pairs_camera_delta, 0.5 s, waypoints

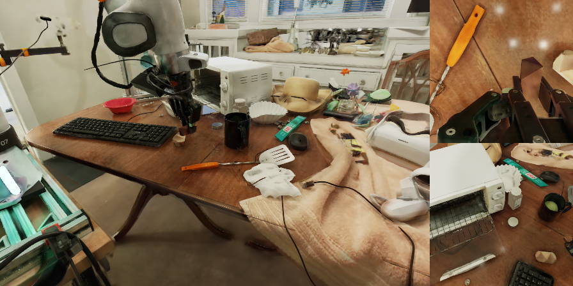R -76 -44 655, 14 84 53, -64 -33 69, 21. Camera 353, -2 -88 -47

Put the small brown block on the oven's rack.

position x=-14 y=-127 z=+163 rotation rx=-0.2 ry=-5.6 rz=-1.4 grip=-21
